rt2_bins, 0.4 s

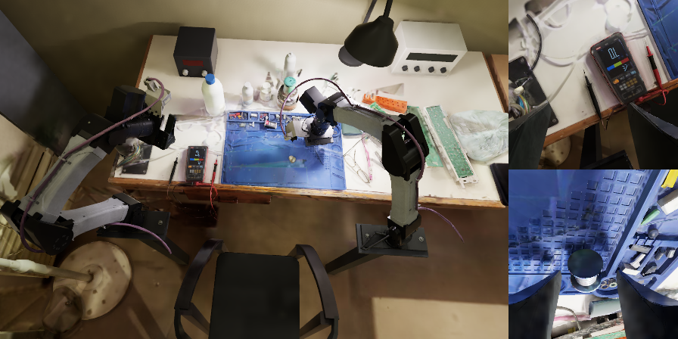R 355 -200 34, 15 4 -99, 96 23 16, 55. L 224 324 212, 61 -28 -74, -42 -91 0, 75. Camera -238 25 984, 42 2 -91, 6 -100 1

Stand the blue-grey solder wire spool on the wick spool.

0 128 129 128 129 128 128 95 128 128 128 128 128 128 36
